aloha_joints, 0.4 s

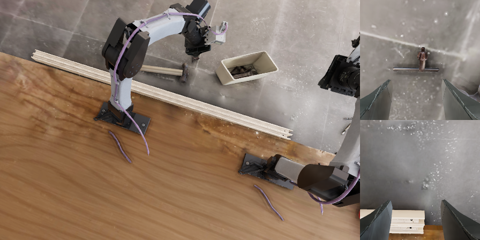R joints -7 79 84 -63 -6 -9, 308 -337 229, 54 3 -84, 6 -100 0, 42. L joints -22 111 80 -40 21 48, 372 122 49, 15 -45 -88, -96 -29 -2, 43. Camera -110 22 920, 20 7 -98, 34 -94 0
[-0.382, 1.942, 1.403, -0.693, 0.372, 0.845, 0.49, -0.124, 1.377, 1.462, -1.092, -0.097, -0.154, 0.48]

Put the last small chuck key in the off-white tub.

[-0.362, 1.940, 1.370, -0.679, 0.412, 0.851, 0.48, -0.124, 1.377, 1.462, -1.092, -0.097, -0.154, 0.48]
